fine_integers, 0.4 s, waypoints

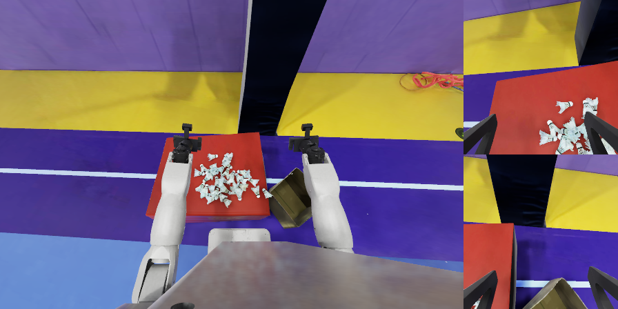R 601 -298 533, 80 -9 -60, -1 -99 13, 89. L 608 285 526, 80 7 -60, -3 -99 -15, 89. Base. Camera 161 59 1233, 45 0 -90, 0 -100 0
60090,-29770,53342,27003,777,13419,8945,60794,28455,52600,-26990,1481,-13399,8917,0,0,0

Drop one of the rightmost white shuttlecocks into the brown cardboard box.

60090,-29770,43497,27010,795,13421,8929,60794,28455,42755,-26990,1481,-13399,8917,0,0,0
